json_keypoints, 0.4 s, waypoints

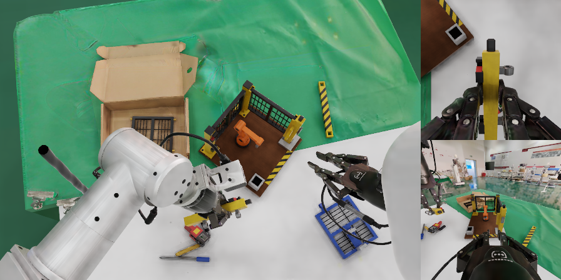R 349 -117 128, 64 52 -57, 63 -77 0, 28. L 264 134 149, -9 -33 -94, -99 -8 12, 20. Camera 148 184 988, 33 -5 -94, -15 -99 0
{"right": {"points": [272.2, -179.0, 196.1, 333.4, -98.1, 127.7, 363.6, -134.9, 127.8]}, "left": {"points": [274.7, 173.7, 262.1, 244.1, 132.1, 151.9, 283.8, 135.3, 147.0]}}

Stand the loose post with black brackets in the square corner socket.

{"right": {"points": [272.2, -179.3, 195.9, 333.4, -98.3, 127.7, 363.7, -135.2, 127.8]}, "left": {"points": [270.7, 199.1, 267.2, 269.9, 132.4, 167.0, 289.3, 137.2, 165.6]}}
